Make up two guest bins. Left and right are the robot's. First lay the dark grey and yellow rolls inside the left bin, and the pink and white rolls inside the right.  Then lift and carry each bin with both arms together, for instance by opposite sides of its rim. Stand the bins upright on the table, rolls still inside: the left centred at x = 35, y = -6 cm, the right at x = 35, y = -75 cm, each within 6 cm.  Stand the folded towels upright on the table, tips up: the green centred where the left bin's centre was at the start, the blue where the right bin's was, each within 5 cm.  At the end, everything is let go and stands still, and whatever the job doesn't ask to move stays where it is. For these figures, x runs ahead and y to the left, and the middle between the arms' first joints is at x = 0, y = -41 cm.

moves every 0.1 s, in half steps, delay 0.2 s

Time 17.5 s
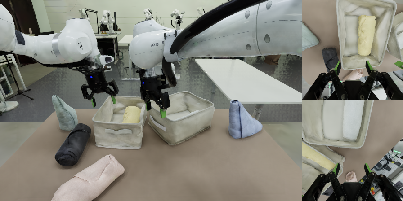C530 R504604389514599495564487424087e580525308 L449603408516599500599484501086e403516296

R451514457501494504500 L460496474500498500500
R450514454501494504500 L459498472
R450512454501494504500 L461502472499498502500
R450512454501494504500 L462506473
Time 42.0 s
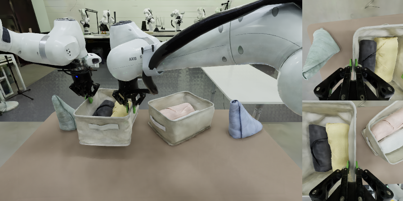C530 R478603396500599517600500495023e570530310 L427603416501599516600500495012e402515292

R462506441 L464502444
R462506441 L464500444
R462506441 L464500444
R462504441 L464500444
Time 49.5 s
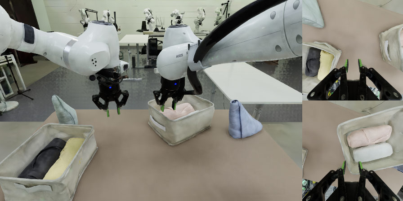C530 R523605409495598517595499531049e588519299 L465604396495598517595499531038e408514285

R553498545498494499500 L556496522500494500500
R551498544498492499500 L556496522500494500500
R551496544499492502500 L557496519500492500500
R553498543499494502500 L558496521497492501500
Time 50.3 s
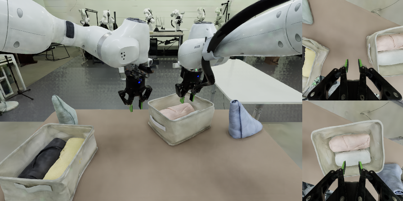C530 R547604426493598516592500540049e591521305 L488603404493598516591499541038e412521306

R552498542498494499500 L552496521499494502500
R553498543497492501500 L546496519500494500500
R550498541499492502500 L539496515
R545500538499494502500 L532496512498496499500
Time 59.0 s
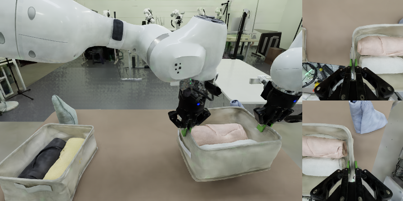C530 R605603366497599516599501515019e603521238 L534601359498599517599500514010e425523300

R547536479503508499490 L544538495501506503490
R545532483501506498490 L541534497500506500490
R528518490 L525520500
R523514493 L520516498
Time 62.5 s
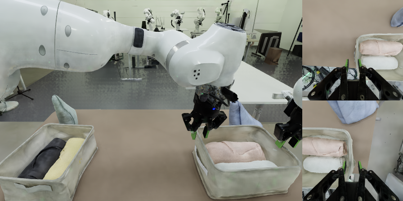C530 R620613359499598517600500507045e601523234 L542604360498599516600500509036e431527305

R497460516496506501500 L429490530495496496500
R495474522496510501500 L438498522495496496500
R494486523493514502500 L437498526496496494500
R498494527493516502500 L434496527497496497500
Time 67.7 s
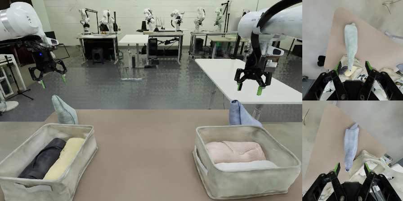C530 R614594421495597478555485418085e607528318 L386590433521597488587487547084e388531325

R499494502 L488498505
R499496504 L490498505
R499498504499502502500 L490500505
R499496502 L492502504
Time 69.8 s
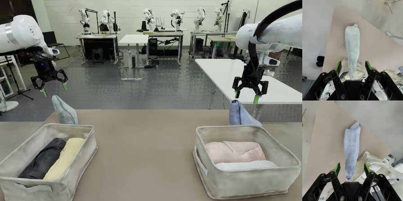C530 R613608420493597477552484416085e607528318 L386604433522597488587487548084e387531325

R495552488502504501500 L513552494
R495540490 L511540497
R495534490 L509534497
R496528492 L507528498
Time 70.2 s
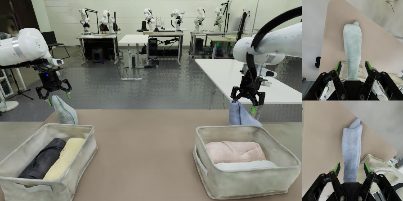C530 R612619418492597478550484415085e607528317 L388615432522597488587487548084e388530324

R498526493 L507526498
R498522493 L506522500
R497518495 L506518500
R497514495501500498460 L504516499500500500460
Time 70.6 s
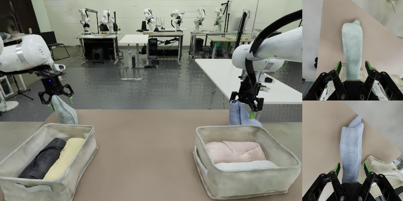C530 R612624416492597478550484415085e607527317 L389621431522597488587487548084e389530324

R497512497501500498460 L504514499500502500460
R499508497501500498460 L503508503500502500460
R501504498500500500460 L501504504500500500460
R501504496500500500460 L501500504500500500460
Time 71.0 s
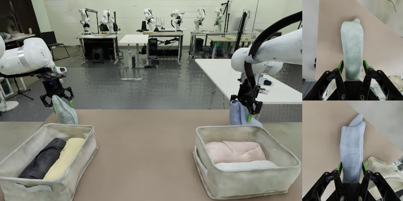C530 R611626416492597478550485415064e607527317 L390623431522597487587487547059e389530324

R501506496500500500460 L501502503500500500460
R499490497500500500460 L503486503500500500460
R496474499 L506472502500500500460
R483456501 L517454499
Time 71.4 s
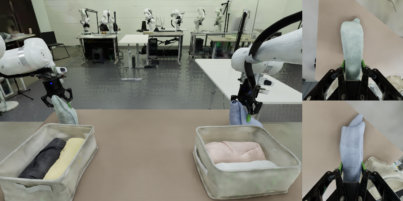C530 R611626416492597478550485415063e606527316 L390623431522597488587487547055e389530324

R472444503 L527446496
R468456502 L530458497
R476470503 L524470497
R489488503 L511490499
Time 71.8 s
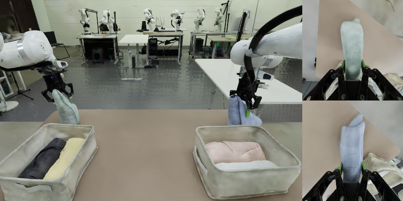C530 R607617416492597478550485415063e605526315 L395613430522597488587487547055e390529322

R495494503 L503494499
hold
hold
hold
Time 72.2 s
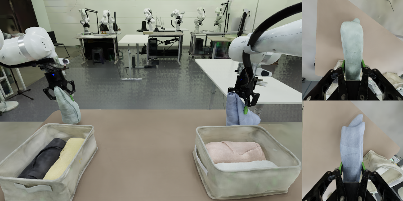C530 R605615417492597478550485415063e605526315 L396612430522597487587487547054e391528322

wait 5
R478500503 L524500497
R454500506 L546500494
R432500509 L568500493
R431500511 L568502493
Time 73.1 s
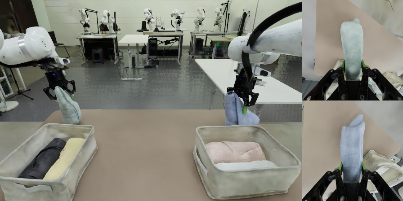C530 R601615417492597478550485415063e604526315 L400612430522597487587487547054e392528321

R435500512 L566502492
R433500512 L566502490
R431500511 L568500491
R431500511 L568502493
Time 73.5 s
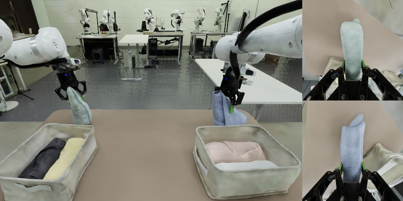C530 R584615420492597478550485415063e600528318 L416612427522597487587487547054e396526319

R434500510 L568502493
R434500510 L568502493
R433498512 L568500491
R433500512 L568500493
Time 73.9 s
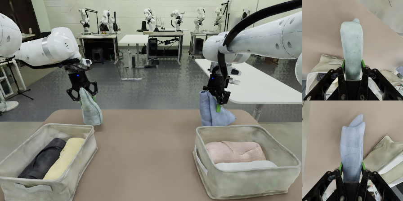C530 R572615421492597478550485415063e597530320 L429612426522597487587487547054e399526318

R433500512 L566502492
R431500511 L568502493
R431498511 L568502493
R431498511 L569502495
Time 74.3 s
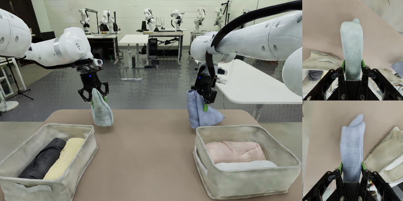C530 R556615424492597478550485415063e592534325 L445612423522597487587487547054e403526318

R433502512 L566504496
R432502514 L566506496
R439510512 L560514496
R448514510 L551518498
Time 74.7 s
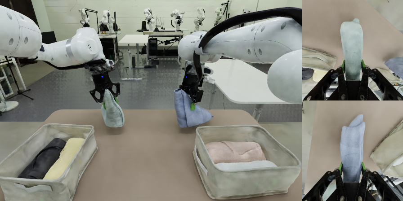C530 R543616426492597478550485415063e588538328 L457612422522597487587486548054e406527319

R473512506 L527516500
R479514506 L521516500
R482516505 L519518500
R480516504 L519518500
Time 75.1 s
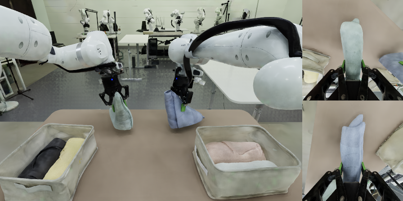C530 R535619427492597477550484415063e584543332 L465615421522597487587487548054e409528320

R486516504 L512520502
R494512504 L505516504
R494514504 L506518502
R495516503 L506516502
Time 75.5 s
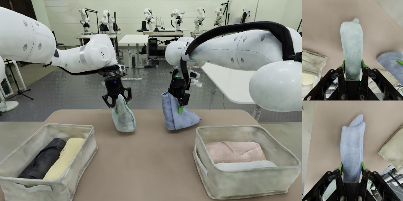C530 R532621427492597477550484415063e583544333 L467618421522597487587487548054e409529321

R497514501 L504514501
R499512502 L501512503
R499514502501500498525 L501516503502500501533
R499514502501500498525 L501516503502500501533
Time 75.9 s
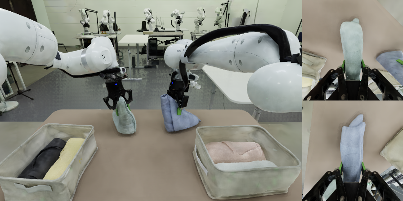C530 R531624428492597477550484415063e583545333 L468621421522597487587487548054e410529321

R499508502503500499525 L502510501502500501533
R501502503503500499517 L502504501500500500525
R503502499501500498508 L499502502500500500516
L499502502500500500507
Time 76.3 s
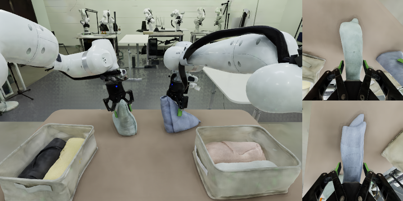C530 R531626428492597478550485415088e582545334 L468623421522597488587486548079e410529321

hold
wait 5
R503478505502500501500 L495480503
R503456509 L490460505
R506424515503500503500 L481426506
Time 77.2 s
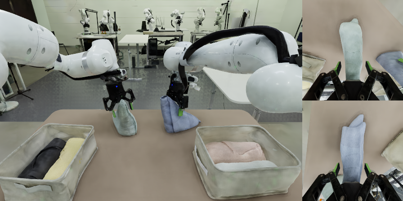C530 R531626428493597478549485414087e582545333 L468622421522597488587486548086e409529321

R508410515503498503500 L477408505
R513402513507500504500 L479398506
R515398505509500505500 L484400505
R516404497509500505500 L486406504
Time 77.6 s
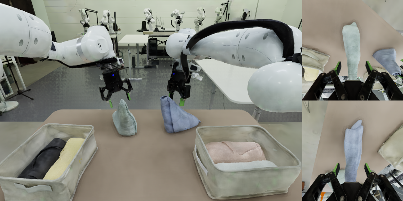C530 R533608431491598483550489414087e583543332 L465604423522597488587486548086e409528320

R517408493509498505500 L487408502
R512434495507498504500 L491430501
R510452495505500504500 L494448500
R503482497 L497482501
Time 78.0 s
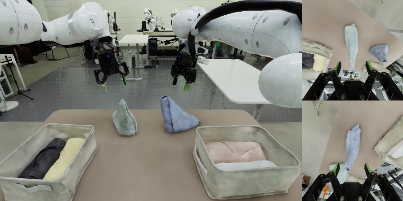C530 R536589431488599490550497414087e585538328 L462586424522597488587486548086e408528320

L498494499
hold
hold
hold
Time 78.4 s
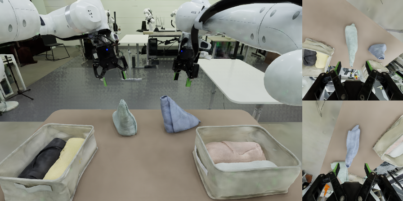C530 R537587431488599491550498413087e586536326 L462583424522597488587486548086e408529321

hold
hold
hold
hold
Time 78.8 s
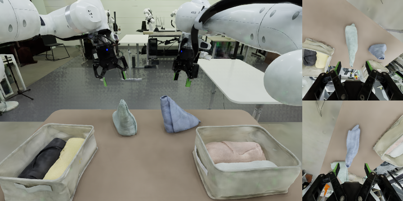C530 R537587431487599491550498414087e586537326 L462583424522597488587486548086e408529321

hold
hold
hold
hold
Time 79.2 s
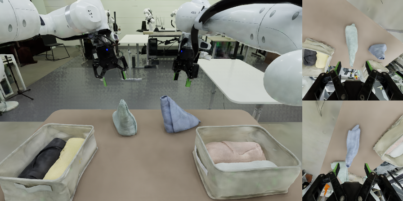C530 R537587431487599491550498414087e586537326 L462583424522597488587486548086e408528321

hold
hold
hold
hold
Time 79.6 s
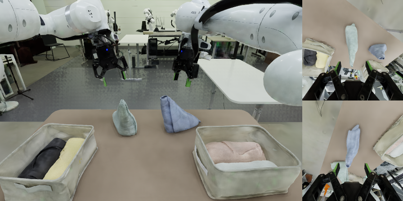C530 R537587431487599491550498414087e586537327 L462583424522597488587486548086e408528321

done
